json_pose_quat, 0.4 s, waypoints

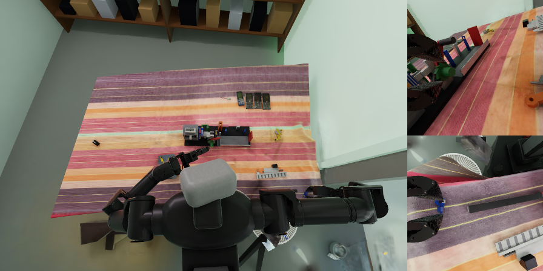R 49 -611 31, 6 27 -96, 97 -24 -1, 26. L 351 -12 96, 45 -68 -57, 5 66 -75, 36. Camera 66 0 1286, 30 0 -96, -5 -100 -2
{"right": {"position": [0.049, -0.611, 0.031], "rotation": [0.088, -0.781, -0.609, -0.108], "gripper": 0.026}, "left": {"position": [0.351, -0.012, 0.096], "rotation": [0.222, -0.076, 0.883, -0.407], "gripper": 0.036}}

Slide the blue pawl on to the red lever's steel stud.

{"right": {"position": [0.052, -0.611, 0.028], "rotation": [0.086, -0.782, -0.608, -0.107], "gripper": 0.000}, "left": {"gripper": 0.037}}
